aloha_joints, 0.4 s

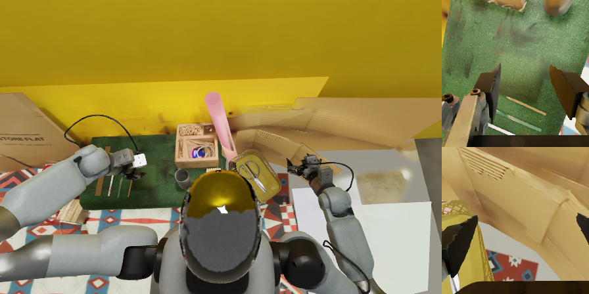R joints -101 43 56 126 47 -35 -6, 416 -335 148, 77 21 -60, 27 -96 1, 92. L joints 51 34 -1 -130 -57 19 30, 317 310 211, 25 -23 -94, -93 -33 -17, 47. Camera -2 6 1232, 38 0 -92, 3 -100 2
[0.883, 0.591, -0.016, -2.276, -1.003, 0.334, 0.529, 0.51, -1.767, 0.745, 0.976, 2.208, 0.820, -0.615, -0.103, 1.00]

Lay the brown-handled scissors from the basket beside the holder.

[1.030, 0.557, -0.266, -2.298, -0.924, 0.376, 0.590, 0.52, -1.767, 0.745, 0.976, 2.208, 0.820, -0.615, -0.103, 1.00]
